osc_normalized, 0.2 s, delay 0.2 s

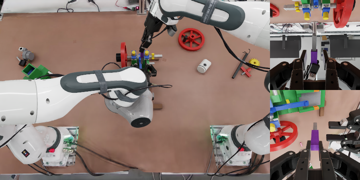R 402 11 361, -37 37 -85, -91 1 41, 17. L 343 13 332, 90 -2 -44, 3 100 1, 34. Camera -47 30 1042, 33 2 -94, -1 -100 -3

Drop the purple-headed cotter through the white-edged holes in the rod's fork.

[0.149, 0.001, -0.052, -0.010, -0.130, -0.006, 1.00, -0.088, 0.115, -0.033, -0.046, 0.039, 0.085, 0.23]
